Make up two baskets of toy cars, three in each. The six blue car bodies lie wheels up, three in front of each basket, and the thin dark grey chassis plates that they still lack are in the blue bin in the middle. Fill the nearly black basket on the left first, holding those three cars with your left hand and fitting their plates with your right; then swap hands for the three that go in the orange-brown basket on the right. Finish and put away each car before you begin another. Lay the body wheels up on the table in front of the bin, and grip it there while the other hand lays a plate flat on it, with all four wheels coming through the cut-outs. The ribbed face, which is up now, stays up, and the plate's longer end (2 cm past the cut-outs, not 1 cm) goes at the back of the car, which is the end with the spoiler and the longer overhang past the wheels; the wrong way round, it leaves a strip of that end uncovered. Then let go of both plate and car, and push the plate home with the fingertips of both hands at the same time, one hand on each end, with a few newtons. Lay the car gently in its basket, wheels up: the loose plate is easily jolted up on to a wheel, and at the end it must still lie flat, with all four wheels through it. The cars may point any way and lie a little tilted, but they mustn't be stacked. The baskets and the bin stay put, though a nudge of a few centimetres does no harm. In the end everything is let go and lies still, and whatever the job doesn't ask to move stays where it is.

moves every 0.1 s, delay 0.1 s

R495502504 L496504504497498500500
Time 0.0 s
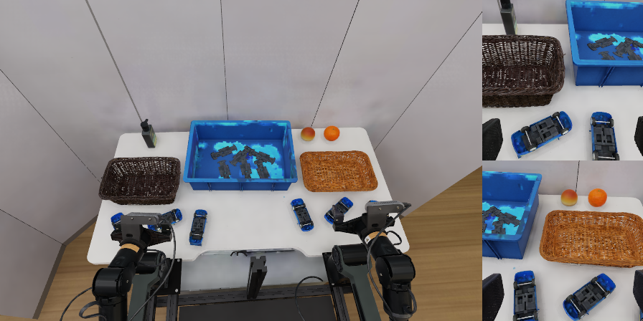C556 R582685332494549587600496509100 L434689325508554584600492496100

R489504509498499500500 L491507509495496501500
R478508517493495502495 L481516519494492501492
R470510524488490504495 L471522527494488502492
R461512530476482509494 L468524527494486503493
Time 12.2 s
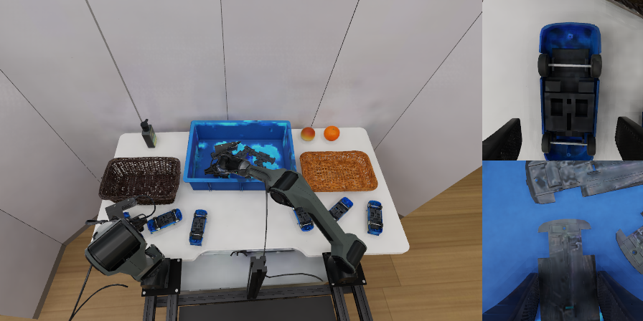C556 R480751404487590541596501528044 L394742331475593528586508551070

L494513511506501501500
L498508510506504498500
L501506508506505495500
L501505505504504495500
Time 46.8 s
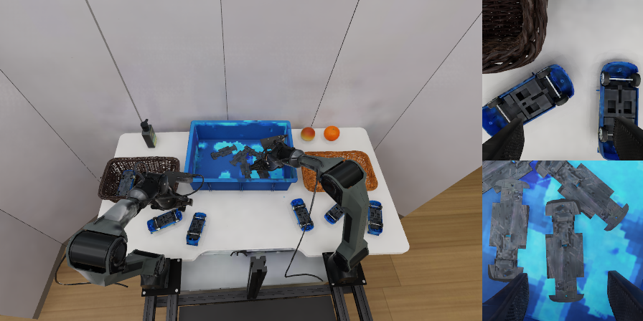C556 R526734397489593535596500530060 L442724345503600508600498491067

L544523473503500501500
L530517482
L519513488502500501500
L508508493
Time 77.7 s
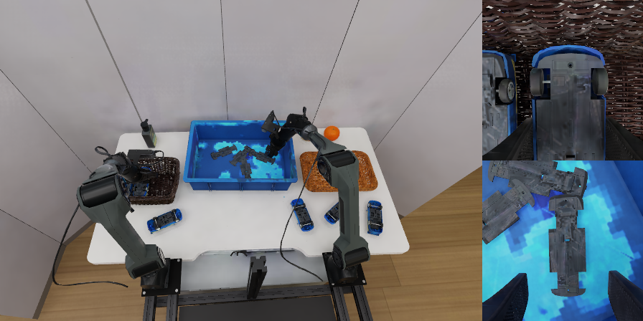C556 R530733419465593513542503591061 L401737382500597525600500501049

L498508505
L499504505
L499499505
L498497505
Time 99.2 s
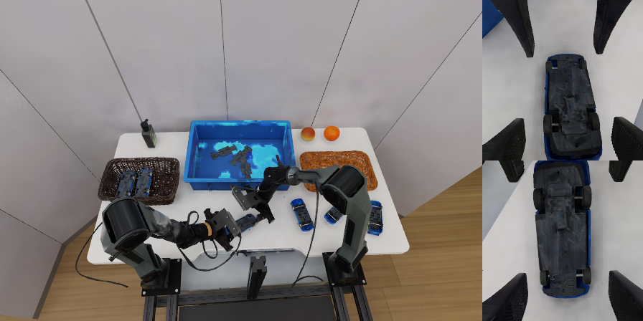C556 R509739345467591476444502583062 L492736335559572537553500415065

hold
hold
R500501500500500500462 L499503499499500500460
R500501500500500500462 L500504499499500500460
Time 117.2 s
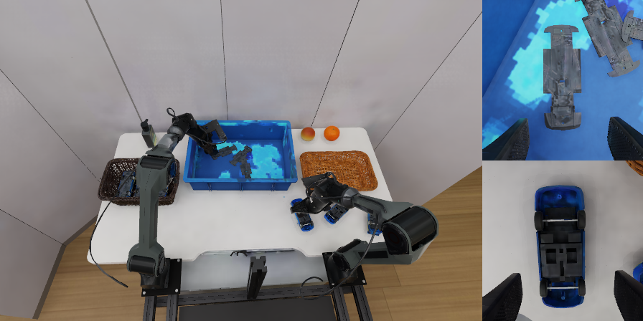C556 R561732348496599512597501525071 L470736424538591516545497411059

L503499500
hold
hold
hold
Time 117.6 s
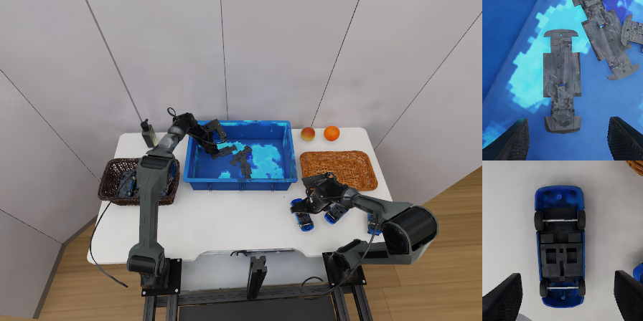C556 R561732348496599512597501525071 L471735424539591516544497410059

hold
R499504501 L503504502
R498507501 L506509504
R497517502 L513519507
R495525504 L518527510
R495530503 L518531511
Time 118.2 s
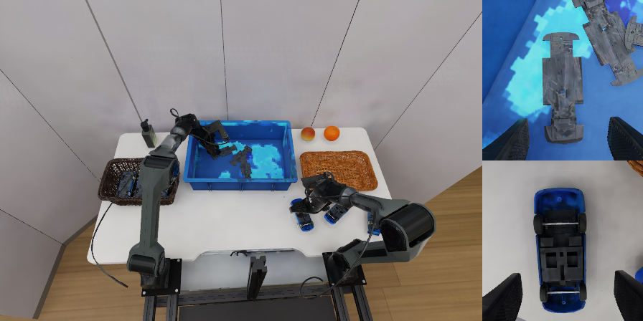C556 R561734349496599512597501525071 L474739425539591516543497410059

R497531502 L515530510
R498527501 L510525508
R499523501 L506520506
R500517500 L503513505
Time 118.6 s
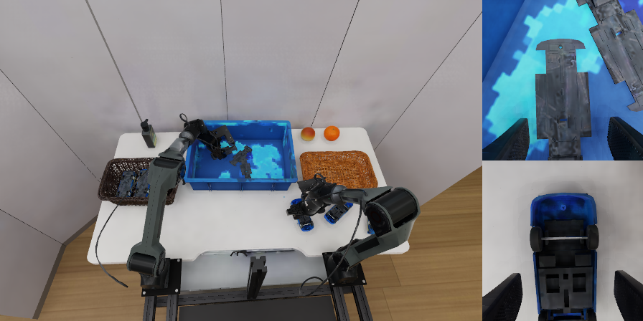C556 R560743350496599512597501525071 L479750428539591515543497410059

R500513499 L502508504
R501508497 L501505503
R501506496 L500504501
R502505496 L499504500
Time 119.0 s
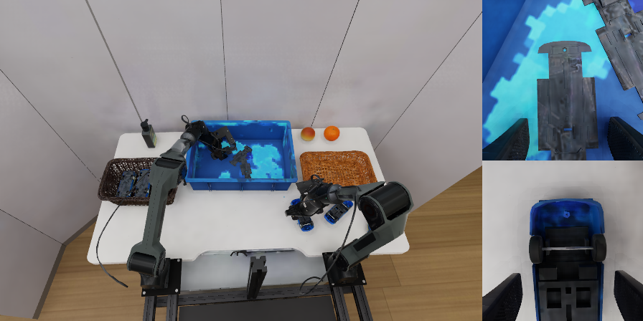C556 R559745351496599512597501526071 L479751429539591516543498410059

R501505496 L499504500
R501505496 L499504500
R502504496 L499504500
R501503497 L499504500
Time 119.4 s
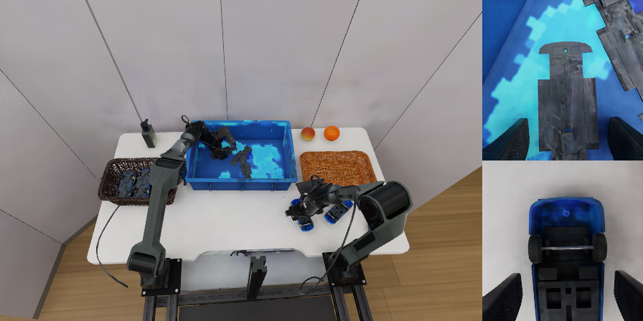C556 R559746350496599512597501525071 L480751429539591517543498410059

R501502498 L499504500
L499504499
L499503499
L499503499
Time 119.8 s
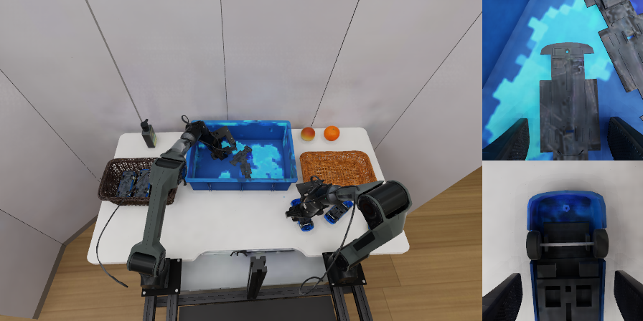C556 R560747350496599511597501526071 L480751429539590517544498410059

R500500500500500500478 L499503498500499500489
R500500500500500500478 L499503498500499500489
R500500500500500500481 L499503497499500500481
R500500500500500500491 L500502495498501500486
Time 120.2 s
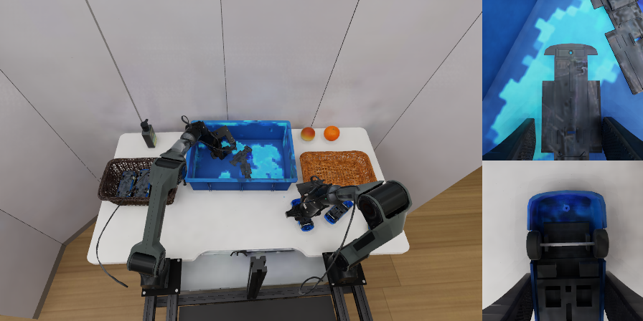C556 R560747350496599511597501525050 L479752430539590519545500411046

R500500500500500500492 L500502495498501501492
R500500500500500500492 L500502496498501501492
L500502496498500500492
L500501496
L500502496
L500502497
L500501497
L500501497
L500501497
L500501497
L500501497
R497492500500498500490 L500502497
R495484499501497500490 L500501497
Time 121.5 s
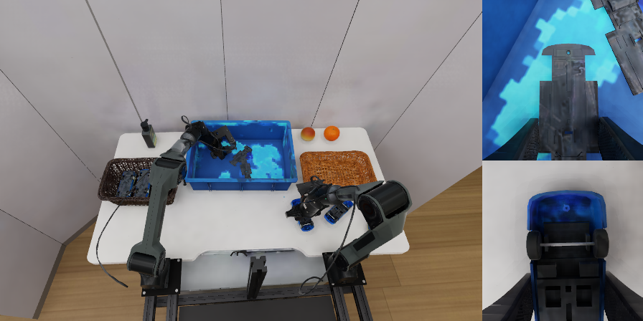C556 R560747350496599511597501526050 L479752430539590519546500411043

R477471498503486501490 L500501497
R459462497505477502490 L500502497
R440464496507468504490 L500502497
R431470494507464505490 L500501497
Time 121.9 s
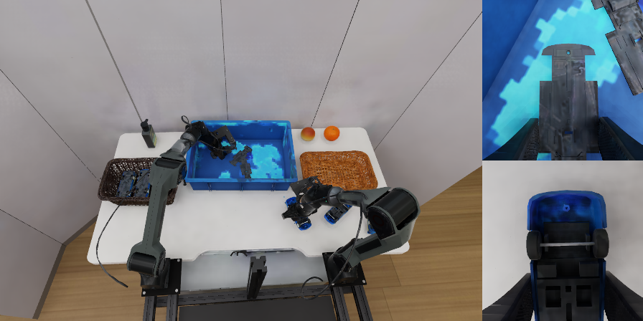C556 R552739348493599513591500542050 L479752430539590519546499411043

R426478493507463506490 L500501497
R423484493507463506490 L500501497
R422492491506463506490 L500501497
R420495492506462508490 L500501497
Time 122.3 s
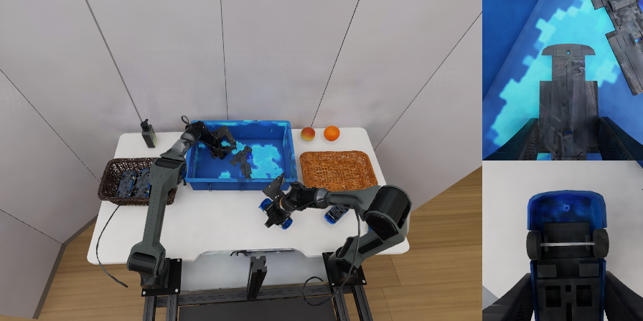C556 R529734345482597515565500576050 L479752430539590519546499411043

R422501493505463509490 L500501497
R426506493504465510490 L500502497
R438514494503471509490 L500501497
R449519495502477508490 L500501497
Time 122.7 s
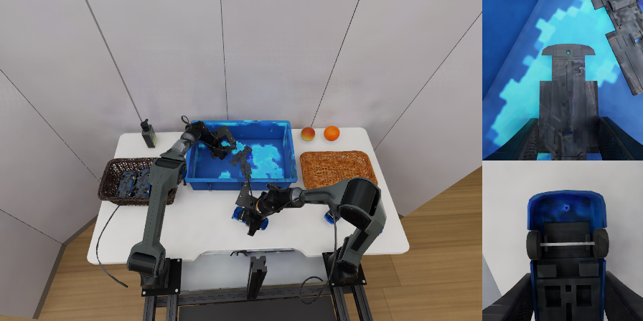C556 R506737341470595508530502595050 L479752430539590519546499411043

R466521498502485506490 L500501497
R478520500502492505490 L500501498
R486513501502496504490 L500501498
R489507502501499503490
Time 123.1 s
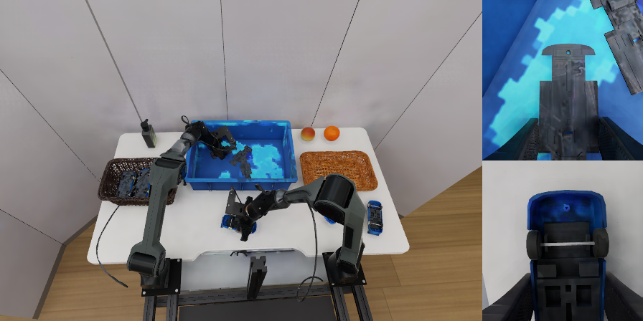C556 R498746340466594502513502599050 L479751430539590519546499411043

R492501501501499503504
R495500500
R497500499
R498500498
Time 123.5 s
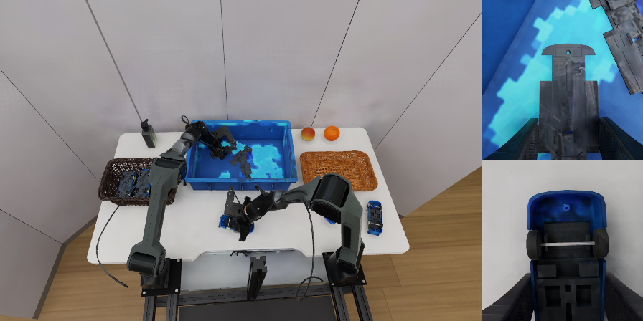C556 R496747340463593503512501599050 L479751430539590519546498411043

R498500498
R498500499500500500514 L500496498
R499500499500500500509 L500490497500501501490
R498500499500500500520 L500478490500503501490
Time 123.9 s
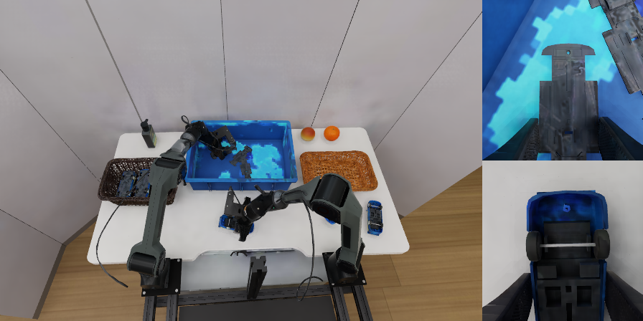C556 R496748340463593503512502599057 L479751429539590518546498411043

R498498499500500500515 L499466485502504500490
R498496500502501501509 L499456481504505500490
R498495501504502501500 L500446483508506499490
R499492502508503502500 L501442485510506498490
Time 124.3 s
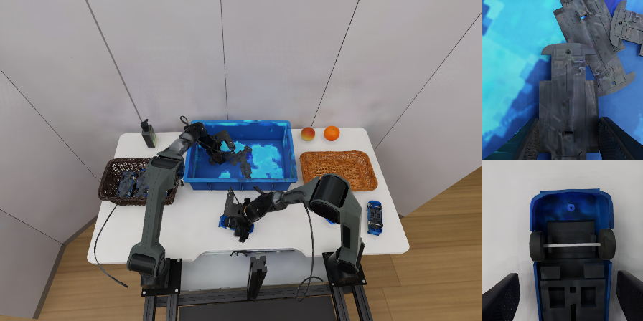C556 R496748340464593503513501599075 L479748418538592508542490410043

R500488502510504504500 L502442484511507498490
R507483501509503515507 L502445481510507498490
R513479500508502525507 L502447479510507498490
R521483498502497532500 L503450477509507497490
